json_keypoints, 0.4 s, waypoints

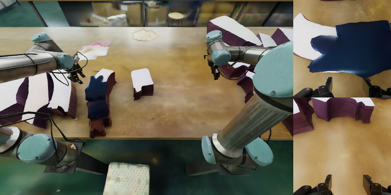R 510 -481 164, -2 -43 -90, -100 4 0, 61. L 469 457 157, 1 -26 -97, -100 -7 1, 59. Camera -123 -1 763, 59 1 -81, 1 -100 0
{"right": {"points": [512.1, -429.4, 272.9, 550.1, -482.4, 164.3, 469.3, -478.8, 164.5]}, "left": {"points": [467.4, 488.1, 273.2, 429.1, 454.5, 157.6, 507.9, 459.8, 156.9]}}

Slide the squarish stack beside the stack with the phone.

{"right": {"points": [509.1, -256.0, 273.0, 554.1, -300.7, 161.9, 465.4, -302.4, 162.0]}, "left": {"points": [368.6, 490.2, 268.1, 322.3, 448.5, 152.3, 427.4, 471.3, 152.0]}}
